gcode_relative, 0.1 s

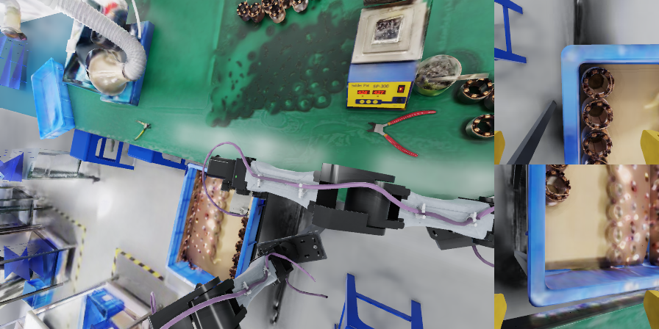R 218 302 61, -15 56 -81, 45 77 45, 93. L -108 503 60, -25 16 -95, 54 84 0, 92. Camera 130 -50 712, 23 43 -88, -26 -84 -48

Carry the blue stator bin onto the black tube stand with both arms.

T1 G91 G1 X0.0 Y0.0 Z0.0 A0.0 B0.0 C0.0 S92.7
T2 G91 G1 X0.0 Y0.0 Z0.0 A0.0 B0.0 C0.0 S93.0
